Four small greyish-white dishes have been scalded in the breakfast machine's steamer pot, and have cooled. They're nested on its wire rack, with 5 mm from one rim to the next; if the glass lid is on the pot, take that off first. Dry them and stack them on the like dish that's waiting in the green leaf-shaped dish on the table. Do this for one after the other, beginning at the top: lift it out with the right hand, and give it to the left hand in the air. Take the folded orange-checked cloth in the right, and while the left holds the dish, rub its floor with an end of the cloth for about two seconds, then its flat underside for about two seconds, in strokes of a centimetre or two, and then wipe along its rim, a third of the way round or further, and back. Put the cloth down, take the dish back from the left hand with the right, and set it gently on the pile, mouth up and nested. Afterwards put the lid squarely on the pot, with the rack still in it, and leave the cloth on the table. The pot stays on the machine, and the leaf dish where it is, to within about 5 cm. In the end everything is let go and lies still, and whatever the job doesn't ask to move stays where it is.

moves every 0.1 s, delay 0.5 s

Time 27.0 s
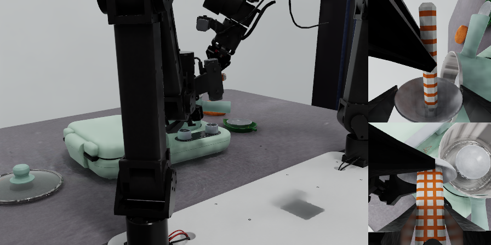C516 R512544484452588504509501600033 L502545487511502599516599496078

R507499502 L497500500
R508501502 L496500500
R508501503 L496501500
R508501502 L497501500
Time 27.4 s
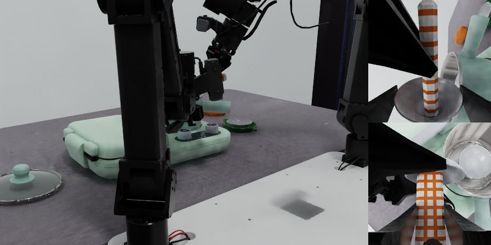C516 R513544482452588505509500600033 L503545487512502599516599496078

R506502501 L497501500
R504502500 L497501500
R503503500 L498501500
R503503500
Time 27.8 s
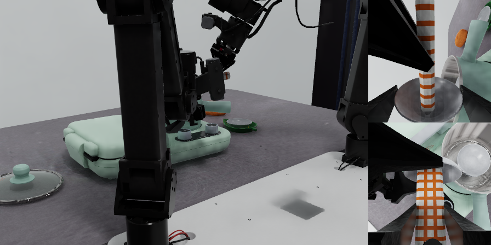C516 R515543482451587505510500600033 L504544486513501599516599497078

R502503501
R502502501
R502502500
hold
